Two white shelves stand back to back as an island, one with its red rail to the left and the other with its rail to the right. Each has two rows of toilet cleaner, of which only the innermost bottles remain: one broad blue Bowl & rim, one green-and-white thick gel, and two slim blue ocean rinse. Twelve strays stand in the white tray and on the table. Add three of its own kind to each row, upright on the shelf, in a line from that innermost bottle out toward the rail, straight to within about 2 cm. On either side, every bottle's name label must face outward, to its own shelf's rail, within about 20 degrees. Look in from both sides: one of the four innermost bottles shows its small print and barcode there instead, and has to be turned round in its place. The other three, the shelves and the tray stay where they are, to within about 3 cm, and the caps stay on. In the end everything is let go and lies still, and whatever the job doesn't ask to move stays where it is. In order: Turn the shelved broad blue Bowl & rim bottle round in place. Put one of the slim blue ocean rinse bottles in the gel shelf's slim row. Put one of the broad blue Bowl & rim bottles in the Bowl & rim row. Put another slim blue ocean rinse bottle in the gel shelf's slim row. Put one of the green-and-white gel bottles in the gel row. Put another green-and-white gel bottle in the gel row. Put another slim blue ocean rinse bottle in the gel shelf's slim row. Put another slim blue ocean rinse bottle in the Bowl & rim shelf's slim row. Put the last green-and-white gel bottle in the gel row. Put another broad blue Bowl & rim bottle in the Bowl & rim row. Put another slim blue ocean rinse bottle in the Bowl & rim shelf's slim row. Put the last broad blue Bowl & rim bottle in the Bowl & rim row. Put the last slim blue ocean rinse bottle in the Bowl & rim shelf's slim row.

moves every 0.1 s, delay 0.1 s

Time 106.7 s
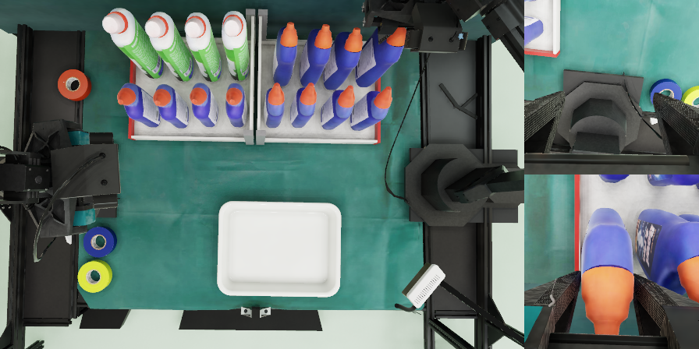C588 R563664318499597476400500503037 L436638250516599501510499400067

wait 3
R500507501
R500515501
R501519500
R502521498498500499490
R502517498
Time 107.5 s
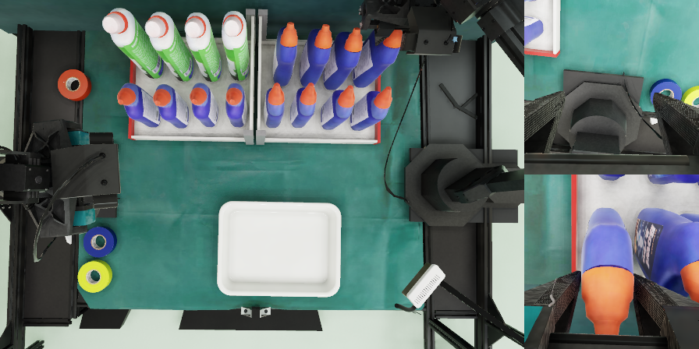C588 R562667318498597477400499502037 L436638250516599501510499400067

R503513498
R503508498499501499515
R503505498499501499515
R502503499499501499512
R502501499
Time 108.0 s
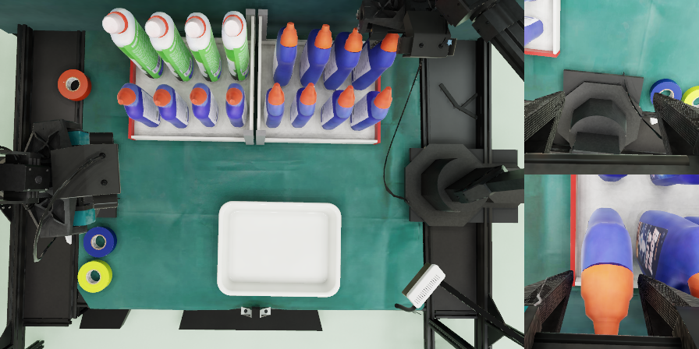C588 R563670318499597476400499502051 L436638250516599501510499400067

R502496501500501500500
R501491503502501501500
R501479506504501502500
R501469508505501503500
R502457509506501504500
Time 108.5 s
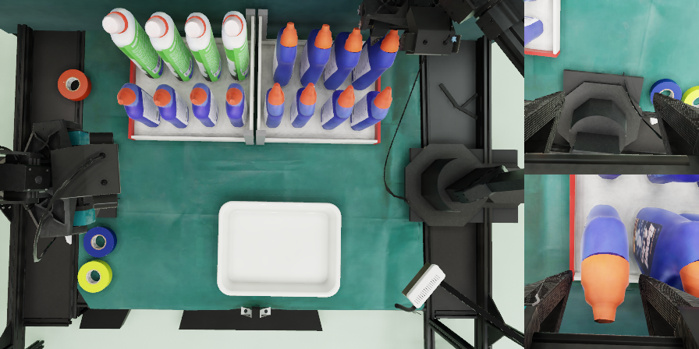C588 R562666319497597478400498502051 L436638250516599501510499400067

R504449511508501504500
R504450498512499502516
R503454484516497500516
R500465460515493497509
R497473441513489494500
